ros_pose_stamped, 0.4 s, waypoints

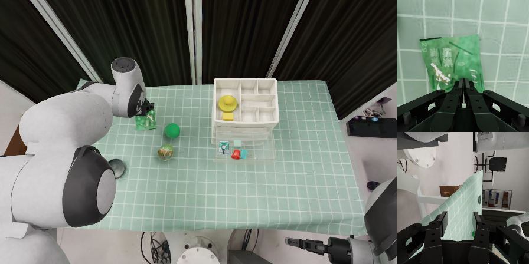R 184 -288 82, 14 94 -31, 4 31 95, 38. L 666 283 28, 3 10 -100, -4 99 9, 1. Camera 233 5 869, 38 3 -92, 4 -100 -1
right_pose: {position: {x: 0.1840, y: -0.2877, z: 0.0824}, orientation: {x: 0.058, y: 0.808, z: 0.585, w: 0.042}}
right_gripper: {position: 0.0382}
left_pose: {position: {x: 0.6656, y: 0.2834, z: 0.0275}, orientation: {x: -0.019, y: 0.999, z: 0.048, w: 0.015}}
left_gripper: {position: 0.0013}

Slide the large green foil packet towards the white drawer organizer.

right_pose: {position: {x: 0.1838, y: -0.2876, z: 0.0825}, orientation: {x: 0.058, y: 0.808, z: 0.585, w: 0.042}}
right_gripper: {position: 0.0383}
left_pose: {position: {x: 0.5728, y: 0.2849, z: 0.0251}, orientation: {x: -0.026, y: 0.998, z: 0.052, w: -0.004}}
left_gripper: {position: 0.0000}
